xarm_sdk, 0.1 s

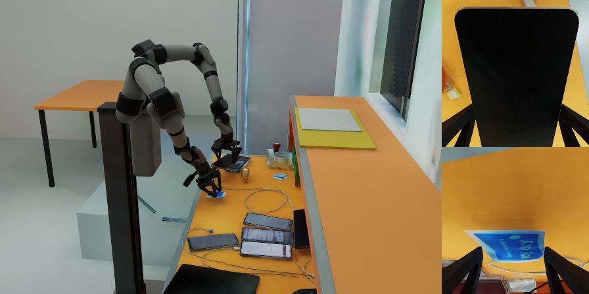R 303 -137 39, 50 -11 -86, 20 98 0, 59. L 320 132 74, -2 1 -100, -91 41 2, 78. Camera 482 -1755 828, -9 93 -34, 100 10 0
right.set_servo_cartesian([302.6, -137.2, 39.5, -179.7, 30.5, 168.5])
right.set_gripper_position(559)
left.set_servo_cartesian([319.5, 132.2, 74.3, 179.0, 0.0, -114.1])
left.set_gripper_position(733)

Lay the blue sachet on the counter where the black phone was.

right.set_servo_cartesian([270.9, -130.2, 27.9, -179.9, 30.1, 168.9])
right.set_gripper_position(536)
left.set_servo_cartesian([336.1, 168.2, 69.8, 179.5, 0.1, -110.1])
left.set_gripper_position(345)
